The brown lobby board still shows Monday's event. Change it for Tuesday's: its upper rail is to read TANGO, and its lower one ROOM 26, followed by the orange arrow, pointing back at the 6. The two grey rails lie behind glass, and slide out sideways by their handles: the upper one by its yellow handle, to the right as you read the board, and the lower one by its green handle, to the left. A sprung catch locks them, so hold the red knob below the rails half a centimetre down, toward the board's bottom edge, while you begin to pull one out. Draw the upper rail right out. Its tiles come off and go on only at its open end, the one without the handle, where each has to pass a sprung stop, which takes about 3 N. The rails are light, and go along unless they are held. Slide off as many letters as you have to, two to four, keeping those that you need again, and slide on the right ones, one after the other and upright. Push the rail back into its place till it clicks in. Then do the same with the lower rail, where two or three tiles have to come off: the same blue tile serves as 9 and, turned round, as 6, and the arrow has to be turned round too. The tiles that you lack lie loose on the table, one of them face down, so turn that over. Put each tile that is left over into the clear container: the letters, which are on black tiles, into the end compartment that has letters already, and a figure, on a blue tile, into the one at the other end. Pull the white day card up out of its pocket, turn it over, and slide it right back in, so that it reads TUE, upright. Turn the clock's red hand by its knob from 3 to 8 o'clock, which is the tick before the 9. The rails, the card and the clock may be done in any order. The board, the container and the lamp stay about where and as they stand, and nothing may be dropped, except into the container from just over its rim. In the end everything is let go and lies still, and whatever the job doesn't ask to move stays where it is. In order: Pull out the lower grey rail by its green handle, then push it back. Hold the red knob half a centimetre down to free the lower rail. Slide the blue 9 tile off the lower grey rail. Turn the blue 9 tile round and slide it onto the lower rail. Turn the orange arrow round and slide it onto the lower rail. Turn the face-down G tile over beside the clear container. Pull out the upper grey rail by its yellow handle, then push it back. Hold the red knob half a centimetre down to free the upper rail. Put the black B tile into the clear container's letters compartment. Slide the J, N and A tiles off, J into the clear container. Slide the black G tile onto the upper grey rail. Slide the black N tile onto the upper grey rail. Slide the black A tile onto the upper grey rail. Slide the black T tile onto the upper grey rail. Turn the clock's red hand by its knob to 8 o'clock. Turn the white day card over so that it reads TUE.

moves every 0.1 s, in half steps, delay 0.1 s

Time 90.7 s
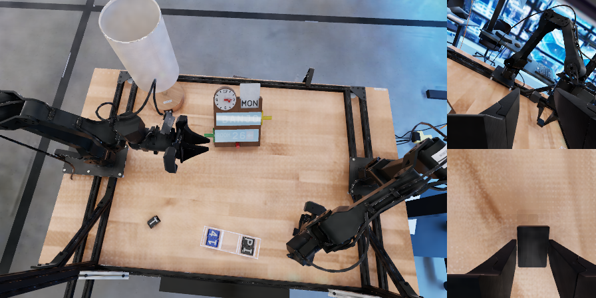C570 R563721259491599496455492411025 L493661315600501493495451413031

R417466524471552536490
R408452534465556541490
R404440544461560542490
R406428554458562545490
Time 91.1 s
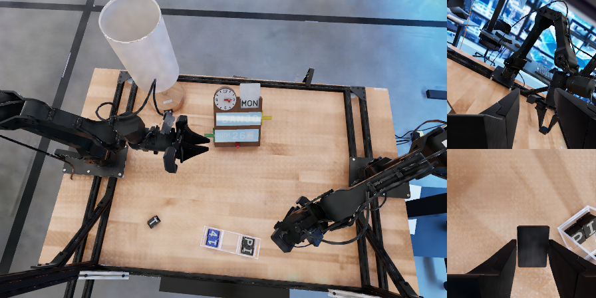C570 R542712265457589483431456442025 L493661315600501493495451413031

R414418564456560546490
R424408573454558547490
R438404580456554546490
R453406580458548545490
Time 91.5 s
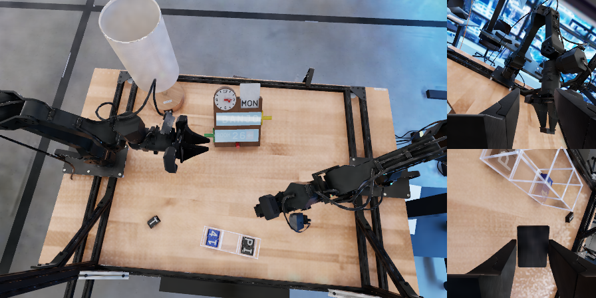C570 R526695278425564484437423490025 L493661315600501493495451413031

R467408577462540544490
R480418571467532540490
R490432560473526533490
R496450543479518524490
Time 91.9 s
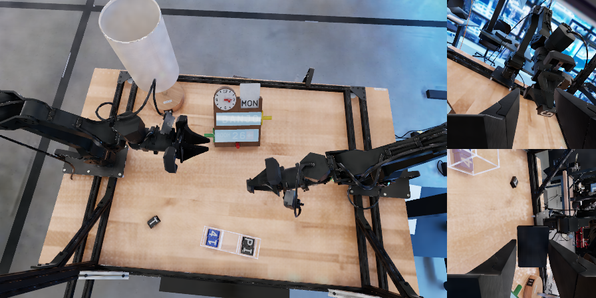C570 R520679291409540492459411520025 L493661315600501493495451413031

R499472524488510514490
R500490511496504506490
hold
hold
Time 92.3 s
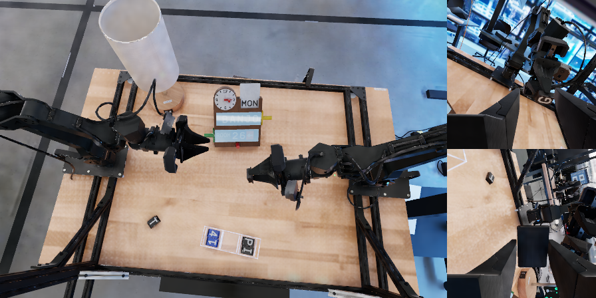C570 R520674295405531495469409529025 L493661315600501493495451413031

hold
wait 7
R490492506497502503490
R463476522488510514490
R436454544480516525490
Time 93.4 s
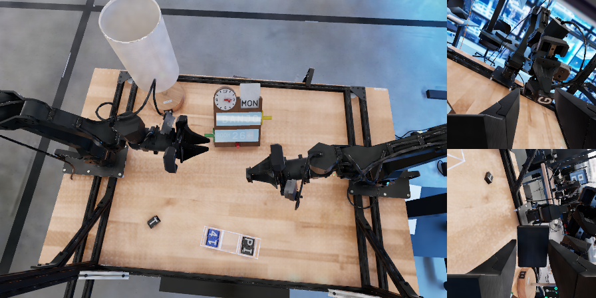C570 R517672297404528497472409532025 L493661315600501493495451413031

R422442563473520535490
R424442573475520539490
R440454564480516534490
R462470544488510522490
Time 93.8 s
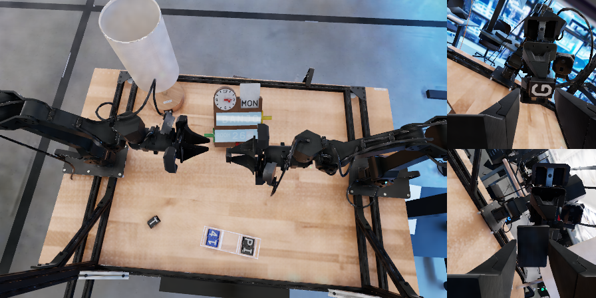C570 R503663308400507507497412547025 L493661315600501493495451413031

R484488519493504509490
R497498503
hold
hold
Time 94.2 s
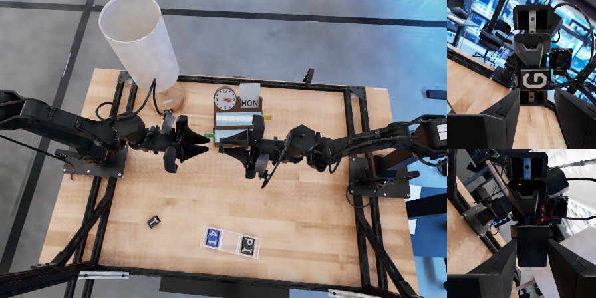C570 R500661312400501510504414551025 L493661315600501493495451413031

hold
hold
L506498500500500500514
L513500499500500500514
L514500498500500500509
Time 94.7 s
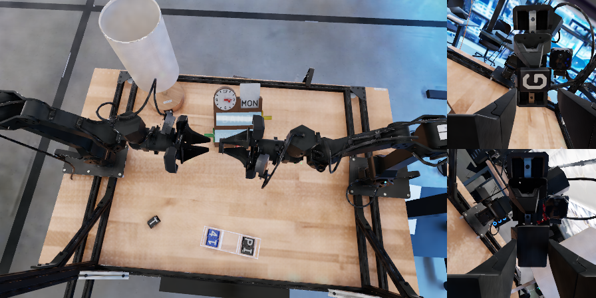C570 R500661312400501510504414551025 L495661315600501493495451413043

L513502501
L511500500
L511500500
L510500498
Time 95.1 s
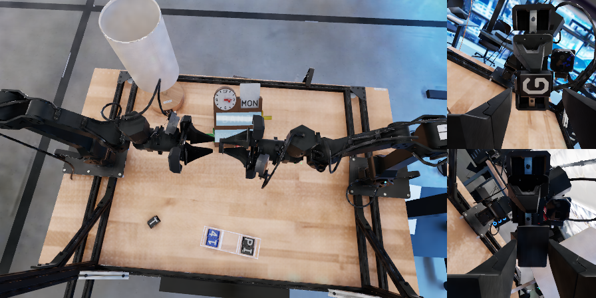C570 R500661312400501510504414551025 L497661315600501493495451413045

L508500499
L506502500
L504502500
L504502500
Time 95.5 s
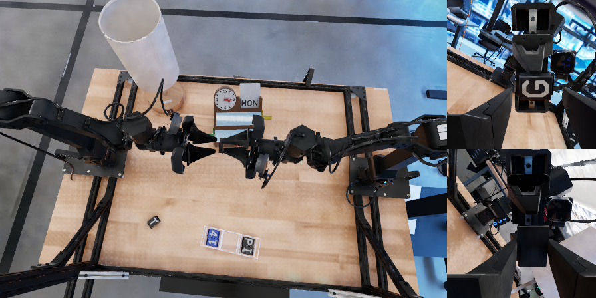C570 R500661312400501510504414551025 L498661315600501493495451413045

L506500500
L506500500
L504500500
L504500500
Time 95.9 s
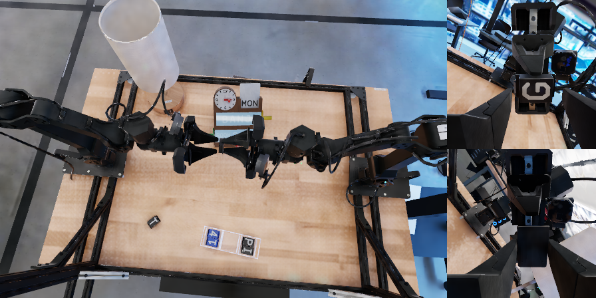C570 R500661312400501510504414551025 L499661315600501493495451413045

L504502500
L506502500
L506500498
L506500498
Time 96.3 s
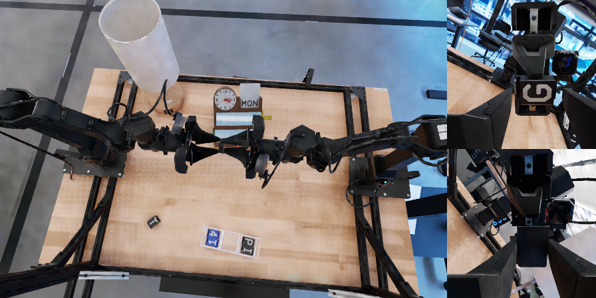C570 R500661312400501510504414551025 L500661315600501493495451413045

L506502500
L504502500
L504500498
L502502499500500500460
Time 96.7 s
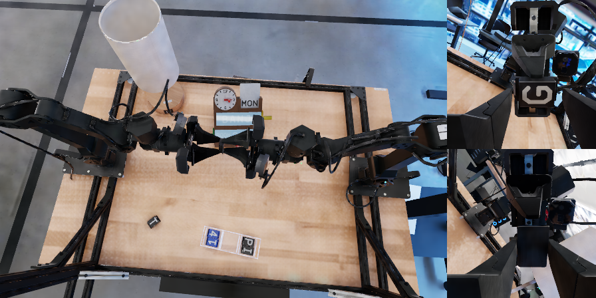C570 R500661312400501510504414551025 L501661315600501493495451413045

L501502502500500500460
L500502500501500502468
L502502499500500500469
L502500499500500500469
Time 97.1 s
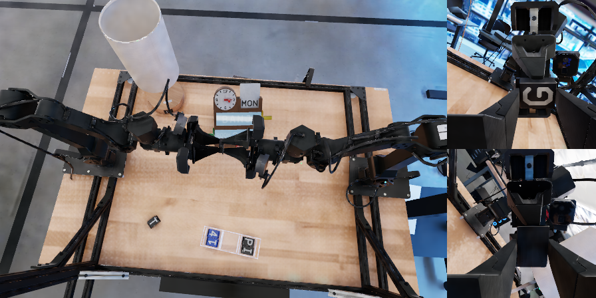C570 R500661312400501510504414551025 L501661315600501493495451413031

L500500500500500500469
hold
hold
hold
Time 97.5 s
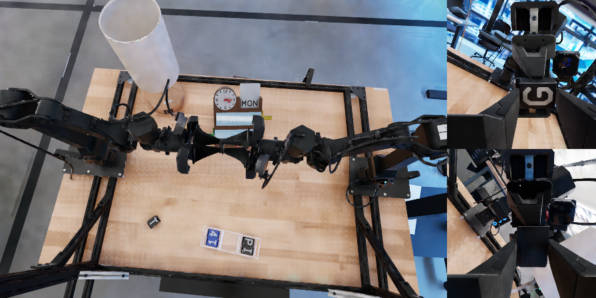C570 R500661312400501510504414551025 L501661315600501493495451413031

hold
hold
R500500500500500500521
R498498501500500500521
R500500500500500500518
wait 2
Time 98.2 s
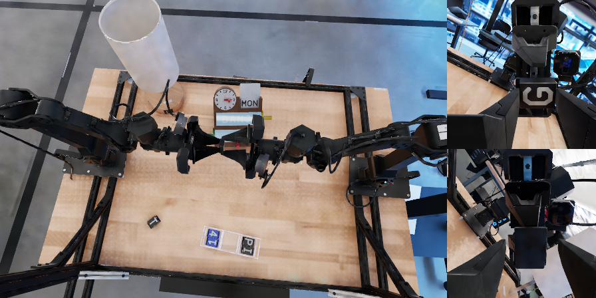C570 R500661312400501510504414551045 L501661315600501493495451413031

hold
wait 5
R515516520496508491500
R554554562487526473500
R590586593481540460500
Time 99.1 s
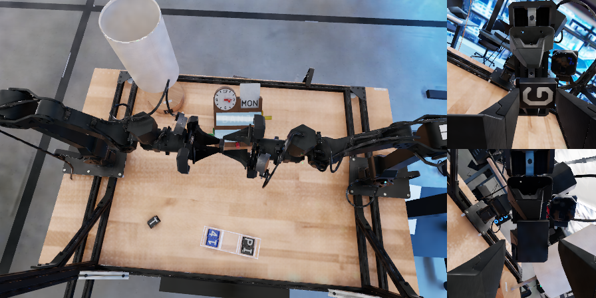C570 R502663315401505513502415553045 L501661315600501493495451413031

R586576577484536466500
R543534536493518483500
R509504507
R499496498
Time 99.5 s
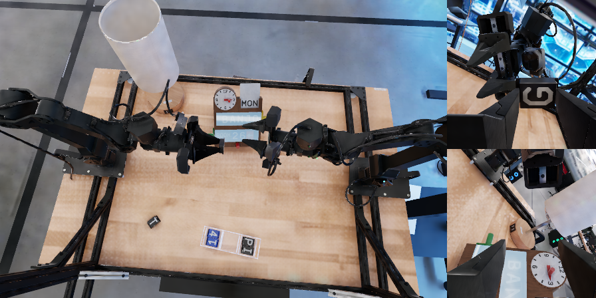C570 R515675328408525531498420560045 L501661315600501493495451413031

hold
hold
R508512514498506494500
R532546545491520482500
R562584582486538467500
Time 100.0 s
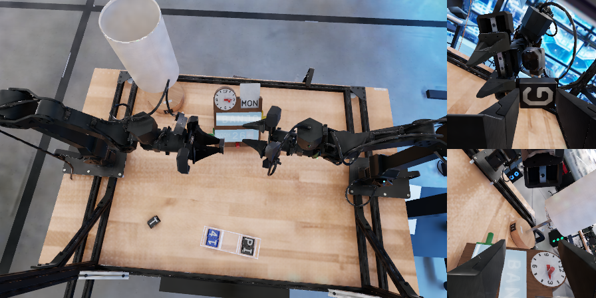C570 R517677331411530535497421561045 L501661315600501493495451413031

R594604602482550457500
R611604597484554455500
R609586576486548460500
R577552546492532475500
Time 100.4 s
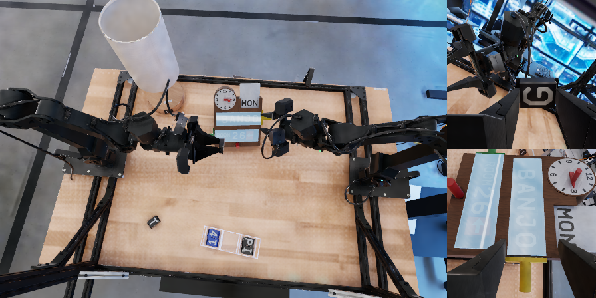C570 R536695348436554555498428569045 L501661315600501493495451413031

R534520519496514491500
R505504502
hold
hold
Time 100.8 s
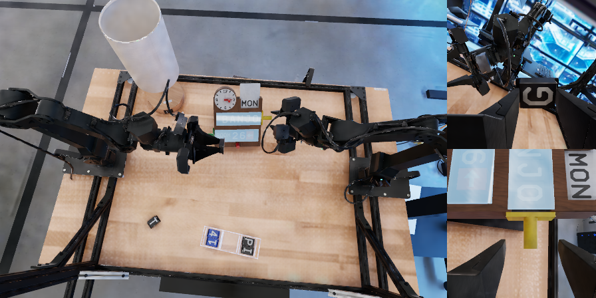C570 R543699352446560559500430571045 L501661315600501493495451413031

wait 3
L502502499
L507512495502502506490
L515524489505502513490
L519536483508504520490
L523548477511506528490
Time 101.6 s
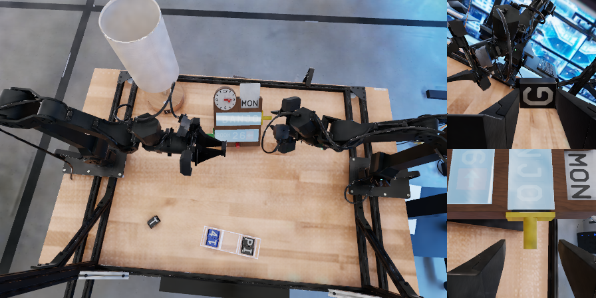C570 R543699352446560559500430571045 L503664313599507492496452412031

L523562473514508533490
L524568469517510536490
L519578468519512540490
L514584466520514544490
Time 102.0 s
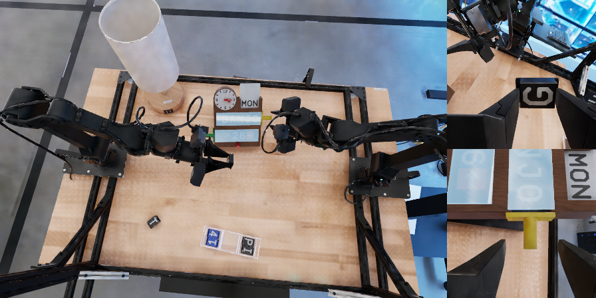C570 R543699352446560559500430571045 L508677308594531488501461408031

L506590461521516545490
L497588460524516547490
L487588462524518548490
L479588465524522548490
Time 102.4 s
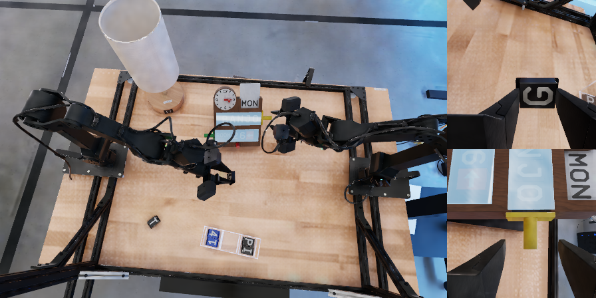C570 R543699352446560559500430571045 L508696299575564486500479402031

L471584467524524548490
L464576470524522548490
L456566473522522547490
L453558476521522545490
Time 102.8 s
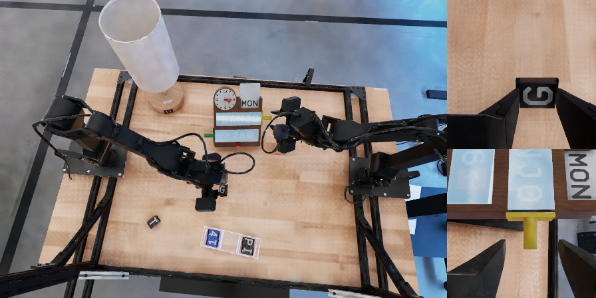C570 R543699352446560559500430571045 L502710294551585488490491401031

L451552481520524544490
L451544486519522542490
L452536489518520538490
L458526492516518533490
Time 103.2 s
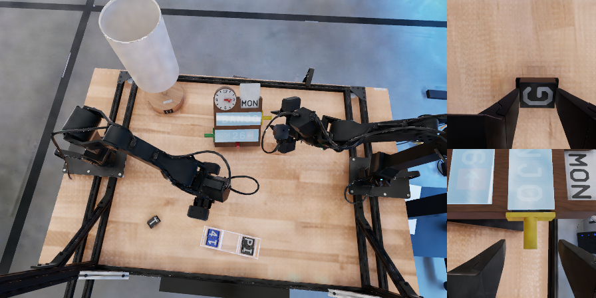C570 R543699352446560559500430571045 L493719290522597495476500403031

L462520492511516528490
L470514495509514522490
L479510496506508515490
L487506499504504509490
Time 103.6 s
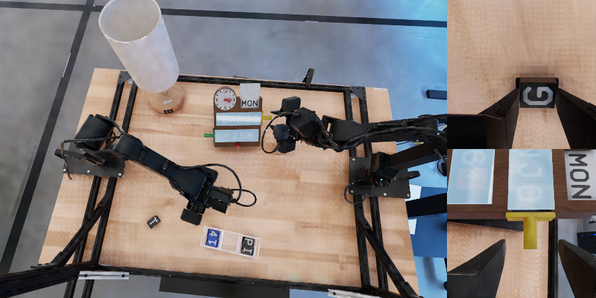C570 R543699352446560559500430571045 L486723289504600501466503406031

L496502500
hold
hold
hold
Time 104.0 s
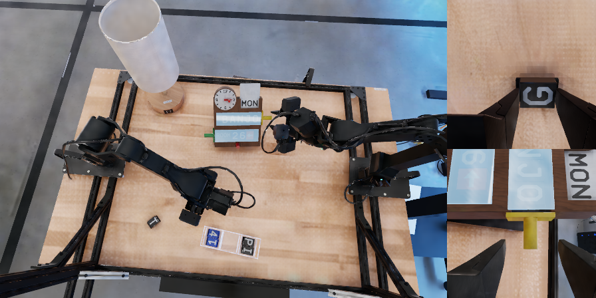C570 R543699352446560559500430571045 L485724289501600502465503406031

hold
L500506500
L499510498
L498514501
L500510500
L500504500500502500515
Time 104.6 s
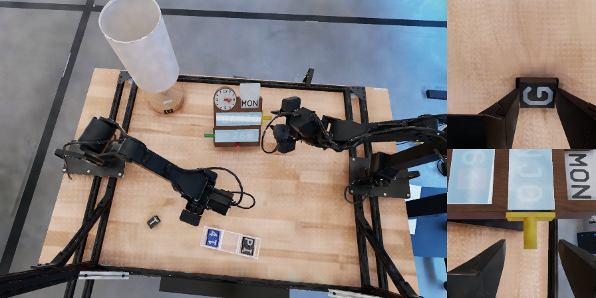C570 R543699352446560559500430571045 L485725289501600502465503406031

L498502501500502500515
L498502501500500500513
hold
hold
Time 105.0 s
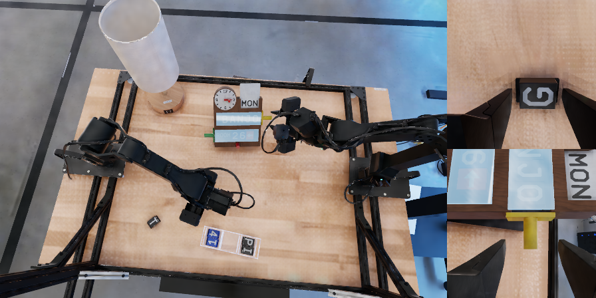C570 R543699352446560559500430571045 L485726289501600502464503407045

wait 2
L500488500
L500476500
L500470500
L500478500
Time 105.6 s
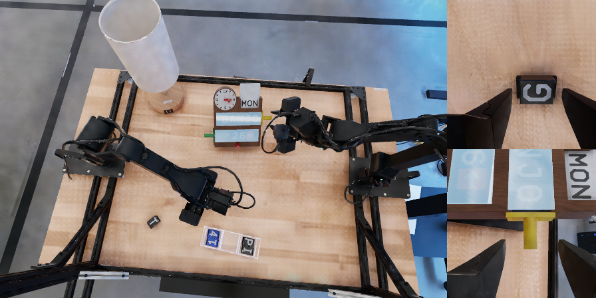C570 R543699352446560559500430571045 L485723289501600502464503407045

L500488500
hold
hold
hold
